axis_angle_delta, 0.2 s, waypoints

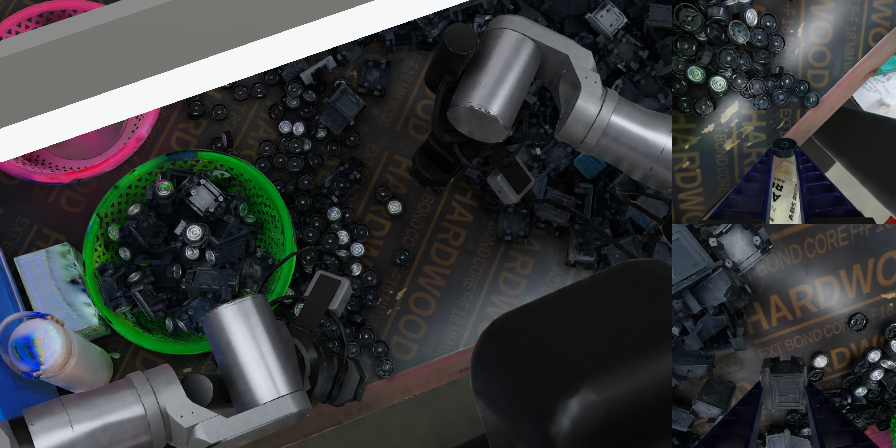R 414 -137 64, -2 9 -100, -41 91 9, 40. L 228 92 89, 3 -29 -96, -70 -69 19, 23. Camera 100 142 1211, 25 -11 -96, -41 -91 0

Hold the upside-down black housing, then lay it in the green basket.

right position: -0.4 0.9 2.4; rotation: 0.93 0.07 -0.36 9.7; gripper: 1.5
left position: 0.7 -1.9 1.4; rotation: -0.51 0.19 0.84 5.9; gripper: 0.6
